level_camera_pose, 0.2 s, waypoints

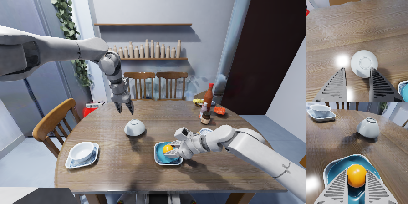R 82 554 479, -55 70 45, 47 -18 86, 50. L -165 413 649, 5 95 31, 98 1 -18, 71. Base. Camera 593, 0 47 88, 100 0 0
R520638370445570545547482586050 L459603412505595531598501482071 B500500500

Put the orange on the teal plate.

R524631368445570545547482586064 L459603412504595531598501482072
